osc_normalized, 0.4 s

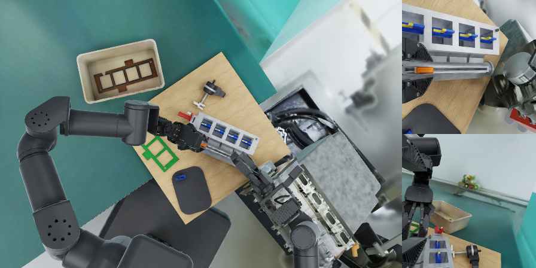R 413 -60 264, 33 92 -23, 17 -30 -94, 100. L 381 46 122, 8 -61 -79, -99 -12 0, 25. Camera 356 33 1532, 4 3 -100, 50 -87 0

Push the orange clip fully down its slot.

[0.000, 0.000, 0.000, 0.000, 0.000, 0.000, -0.85, 0.002, 0.000, -0.003, 0.002, 0.004, 0.008, 0.95]
